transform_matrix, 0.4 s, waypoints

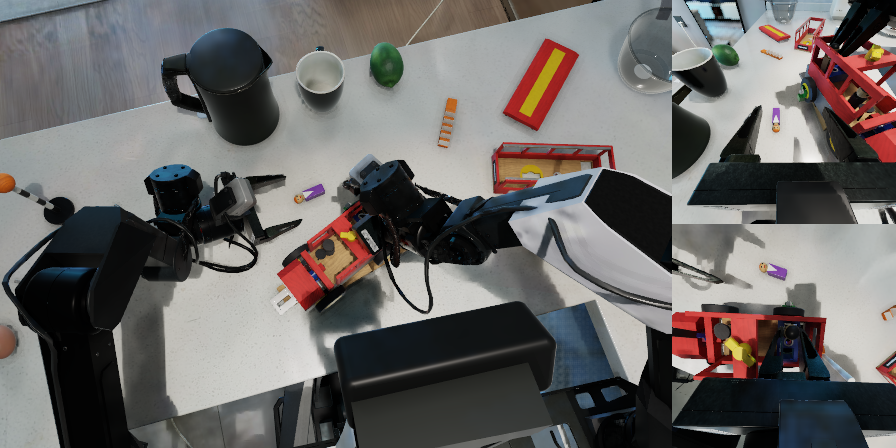R 363 -40 119, 45 25 -86, 48 -88 -1, 17. L 416 87 105, 21 -94 -27, -98 -22 -1, 76. Camera 169 52 816, 26 -5 -96, -18 -98 0
right matrix: 0.757 0.476 0.447 0.363 0.404 -0.880 0.251 -0.040 0.513 -0.009 -0.859 0.119; gripper: 0.017
left matrix: 0.048 -0.976 0.211 0.416 -0.269 -0.216 -0.939 0.087 0.962 -0.012 -0.273 0.105; gripper: 0.076

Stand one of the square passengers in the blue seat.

right matrix: 0.761 0.475 0.441 0.362 0.405 -0.880 0.248 -0.040 0.506 -0.010 -0.862 0.107; gripper: 0.000
left matrix: 0.107 -0.974 0.198 0.430 -0.506 -0.225 -0.833 0.092 0.856 -0.011 -0.517 0.079; gripper: 0.054
